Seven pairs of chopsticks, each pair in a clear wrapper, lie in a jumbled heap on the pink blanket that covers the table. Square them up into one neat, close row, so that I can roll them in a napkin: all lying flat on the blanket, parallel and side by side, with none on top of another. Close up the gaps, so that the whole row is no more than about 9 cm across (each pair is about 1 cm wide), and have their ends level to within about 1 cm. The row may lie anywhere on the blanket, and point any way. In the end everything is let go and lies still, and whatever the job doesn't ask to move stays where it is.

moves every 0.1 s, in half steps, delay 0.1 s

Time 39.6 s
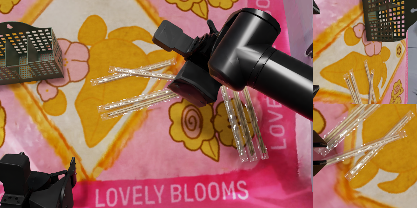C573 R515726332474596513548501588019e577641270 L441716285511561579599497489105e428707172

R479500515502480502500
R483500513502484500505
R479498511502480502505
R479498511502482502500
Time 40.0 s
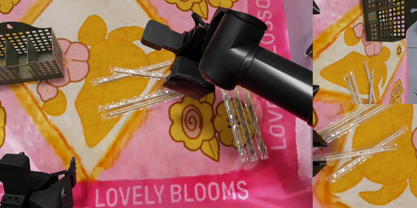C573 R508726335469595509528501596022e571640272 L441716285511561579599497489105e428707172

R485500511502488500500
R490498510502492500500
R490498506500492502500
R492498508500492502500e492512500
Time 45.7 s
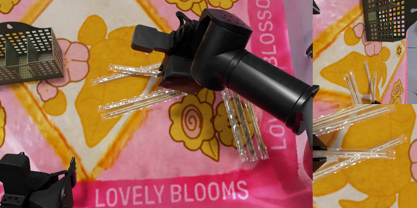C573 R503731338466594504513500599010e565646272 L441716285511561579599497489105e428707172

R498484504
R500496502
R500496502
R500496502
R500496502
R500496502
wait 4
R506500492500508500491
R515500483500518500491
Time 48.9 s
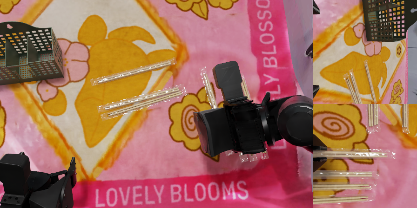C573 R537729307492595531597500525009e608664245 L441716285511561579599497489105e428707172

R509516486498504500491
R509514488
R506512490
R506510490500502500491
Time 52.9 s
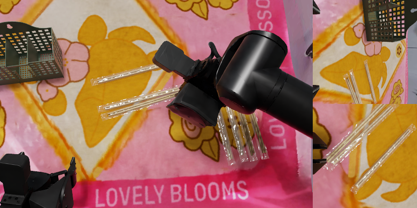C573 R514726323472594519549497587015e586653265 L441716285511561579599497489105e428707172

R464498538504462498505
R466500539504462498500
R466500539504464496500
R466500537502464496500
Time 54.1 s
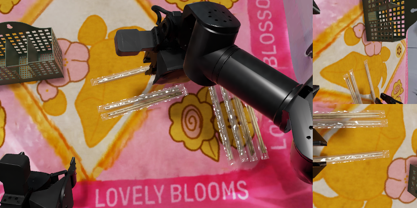C573 R493726340465593502482491598024e559647272 L441716285511561579599497489105e428707172

R494502510500494498500
R492500510500492500500
R492500510500492500500e472518495
R496502510500492500500
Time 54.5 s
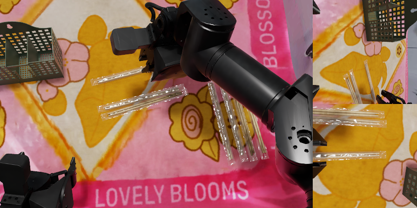C573 R491726341464593500476491597024e554648272 L441716285511561579599497489105e428707172

R488500505500494504500
R494500506
hold
hold
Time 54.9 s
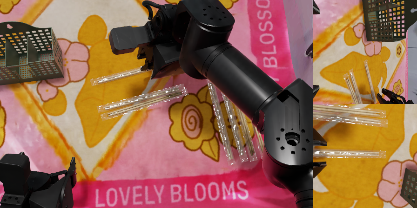C573 R491726343465593498472491595024e550651271 L441716285511561579599497489105e428707172

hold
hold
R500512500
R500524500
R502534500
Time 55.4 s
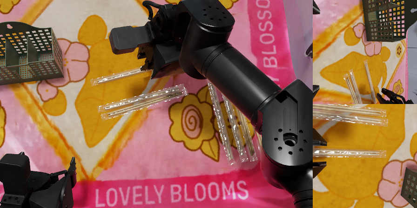C573 R490727343464593499472491595024e549652271 L441716285511561579599497489105e428707172

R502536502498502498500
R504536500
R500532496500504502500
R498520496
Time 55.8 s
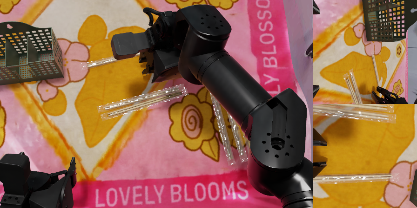C573 R491734343465594500473490596024e545656269 L441716285511561579599497489105e428707172

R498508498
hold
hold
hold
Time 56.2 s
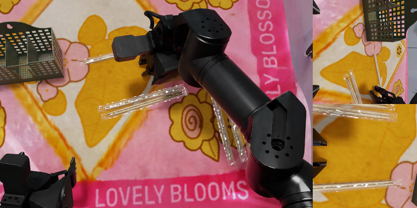C573 R491736343464593500474490596024e545657269 L441716285511561579599497489105e428707172

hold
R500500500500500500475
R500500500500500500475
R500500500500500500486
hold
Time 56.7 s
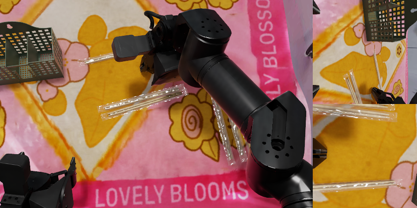C573 R491736343464593500474490596000e545657269 L441716285511561579599497489105e428707172

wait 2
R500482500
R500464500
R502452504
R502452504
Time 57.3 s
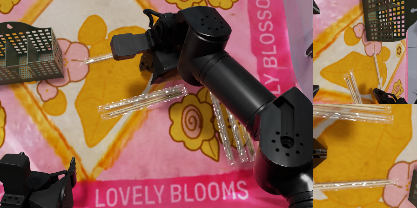C573 R491732342465594500474491596000e548655270 L441716285511561579599497489105e428707172

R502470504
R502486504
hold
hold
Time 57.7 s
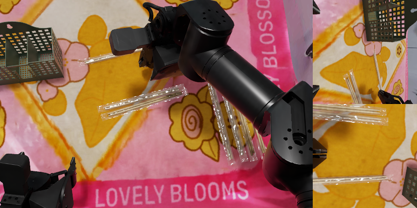C573 R491727343464593500474490596000e551653271 L441716285511561579599497489105e428707172

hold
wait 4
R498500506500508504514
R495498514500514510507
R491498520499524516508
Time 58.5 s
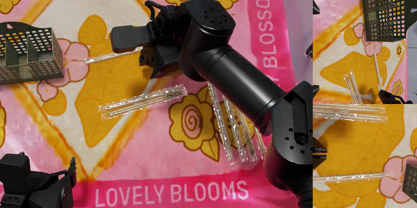C573 R490727344462593501477490597004e552653271 L441716285511561579599497489105e428707172

R491500526499532520500
R489500526499532520510
R487500525499530520508
R487498525501530522512
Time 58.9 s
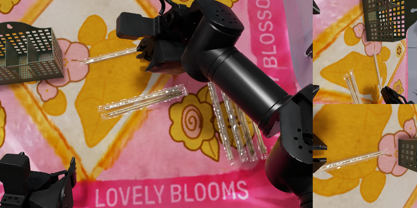C573 R489726350452587511500488599013e554655271 L441716285511561579599497489105e428707172

R491498526503530520509
R495502514501520512505
R492502510502514510509
R491500512504516510508
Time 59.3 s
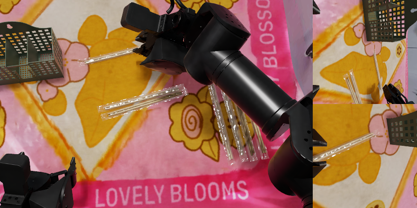C573 R487725355445580522520487597024e556657270 L441716285511561579599497489105e428707172

R495500512502514508505
R494500510502512508500
R494500506502508506500
R494502504502508506505
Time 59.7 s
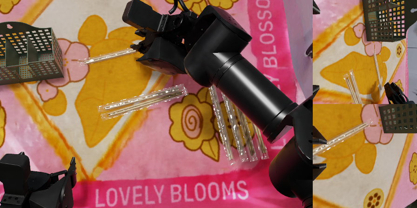C573 R486725357443577529530486594030e558659269 L441716285511561579599497489105e428707172

R498502510504512506505
R496502508502512508500
R496502502500506504500
hold
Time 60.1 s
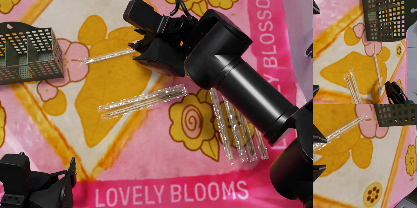C573 R485725359442574535537486592034e558661269 L441716285511561579599497489105e428707172

hold
hold
R500514500
R500526500
R500536498
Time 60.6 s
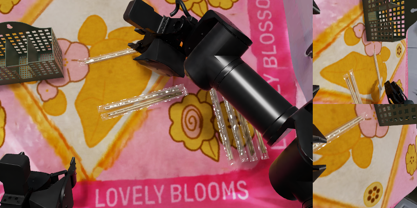C573 R485726359442573535538486592034e558661269 L441716285511561579599497489105e428707172

R500540496
R500538496
R500538496
R498524498
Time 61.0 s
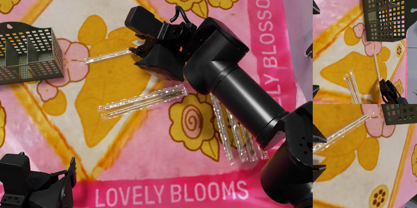C573 R485733359442573535538486592034e555664268 L441716285511561579599497489105e428707172

R500512496
R500504498500500500465
R500502500500500500465
R500504500500500500477
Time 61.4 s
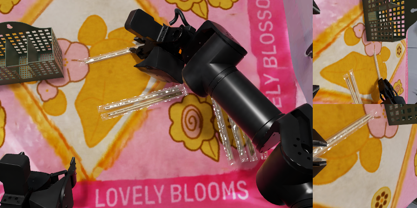C573 R485734359442573535538486592013e553665267 L441716285511561579599497489105e428707172

R502504498
R502504498
R502504498
R502504498
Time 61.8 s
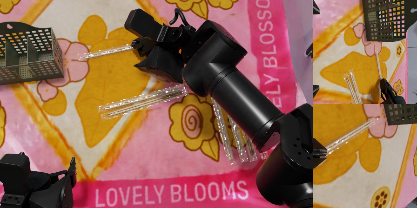C573 R485734359442573535538486592000e554665267 L441716285511561579599497489105e428707172

R502488498
R502470498
R500456502
R498450504
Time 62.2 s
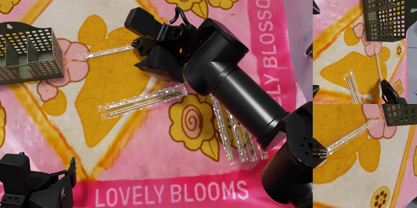C573 R485731358442574535538486592000e556664268 L441716285511561579599497489105e428707172

R500470502
R500488502
hold
hold
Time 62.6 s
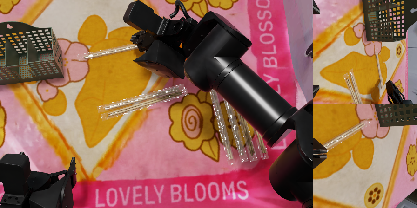C573 R485726359442573535538486592000e558662268 L441716285511561579599497489105e428707172

hold
R498504504498506504520
R494506506496514508520
R486510505495524514536
R480510505495530518525
R476512503495530520535
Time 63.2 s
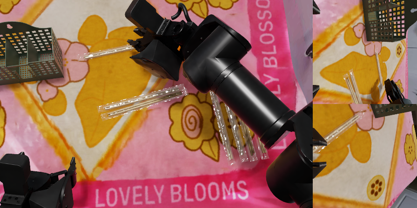C573 R484727361442570542551490586030e558664268 L441716285511561579599497489105e428707172

R476512503495528520524
R482522499495520516514
R488528497498514510500
R494536500498508504500
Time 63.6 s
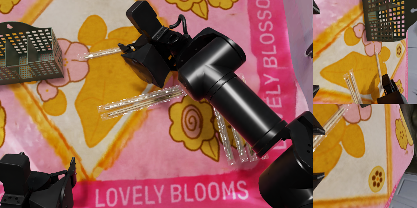C573 R481730362443564551566499575059e556669265 L441716285511561579599497489105e428707172

R496538498
R498524498
R500512498
R500502492498496498500
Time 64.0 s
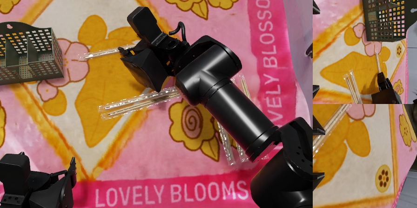C573 R481735362443564552568500574059e553671264 L441716285511561579599497489105e428707172

R501500484496492496500
R505498478494490492494
R505498474494488490494
R503496472492486490490
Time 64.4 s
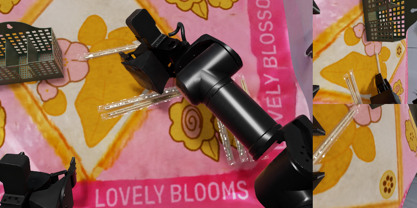C573 R481736358443568546563500577056e555670265 L441716285511561579599497489105e428707172

R505498470493486488493e515476513
R507498470493488488491e515476513
R509498472495486486494
R505498472495486488492
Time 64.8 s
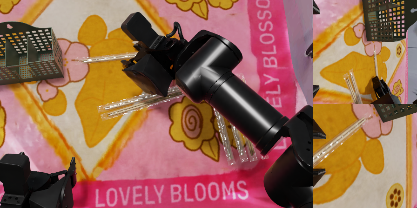C573 R482736351445576536556501583046e558666266 L441716285511561579599497489105e428707172

R505498472495486488494
R505498472493486486491
R505498474495488486494
R501498484498492492500
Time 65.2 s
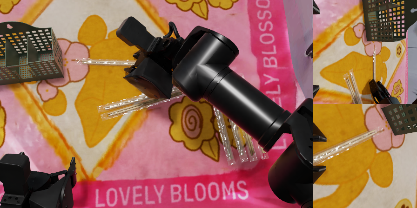C573 R483736345450582527548501588037e558663268 L441716285511561579599497489105e428707172

R499498484498492494494
R505500484496492492495
R503498486496492492500
R500498494500496496500
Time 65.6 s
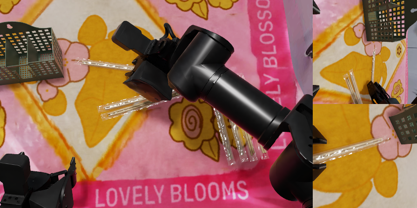C573 R484736342453585522543501590031e558661269 L441716285511561579599497489105e428707172

R496498494500496496500
R500500490498494494500
R500500490498494494500
R498498490498496496495
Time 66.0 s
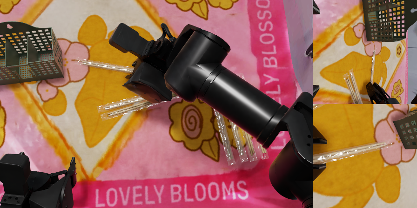C573 R484736340455587520540500592031e558660269 L441716285511561579599497489105e428707172

R498498490498496496495
R496498494
hold
hold
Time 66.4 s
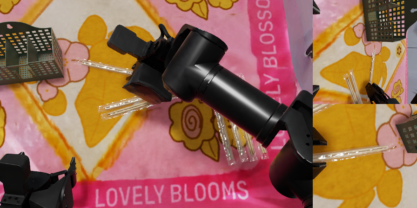C573 R484736338456588518538500592026e557659269 L441716285511561579599497489105e428707172

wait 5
R502500508500482500500
R503500514500466500500
R509500516502480498500
R508502510
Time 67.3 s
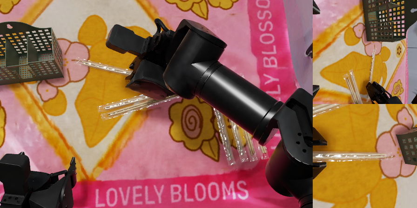C573 R483736339454588511524501597026e555658270 L441716285511561579599497489105e428707172

R500502502502500500473
R498500500502500500473
R500500498500500500485
R502502500500500500491
